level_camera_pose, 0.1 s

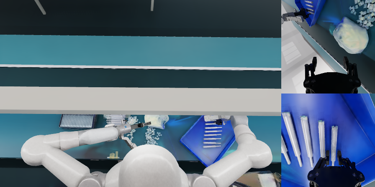R 597 1221 352, -1 99 14, -5 -14 99, 20. L 32 1015 269, 77 54 34, -61 78 13, 68. Camera 1244, 0 90 43, 100 0 0
R649805338499599514495486599020 L508754317577554534439578513068

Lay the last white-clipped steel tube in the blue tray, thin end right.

R649805338500599514495486599021 L508754317577554534439578513069
